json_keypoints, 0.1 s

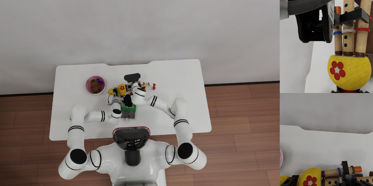R 464 -13 150, 50 8 -86, 16 -99 0, 13. L 445 121 89, 70 8 -71, -70 -11 -71, 30. Camera 42 -31 1300, 30 -2 -95, -6 -100 0
{"right": {"points": [404.4, -22.3, 254.1, 461.4, 3.5, 150.4, 466.5, -28.8, 150.3]}, "left": {"points": [360.8, 110.9, 173.8, 428.0, 117.9, 71.5, 462.7, 123.4, 106.8]}}

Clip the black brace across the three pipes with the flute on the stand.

{"right": {"points": [404.3, -21.5, 249.9, 462.4, -2.0, 146.2, 465.5, -21.7, 146.2]}, "left": {"points": [360.8, 110.9, 173.9, 438.3, 119.3, 82.1, 452.3, 121.6, 96.3]}}
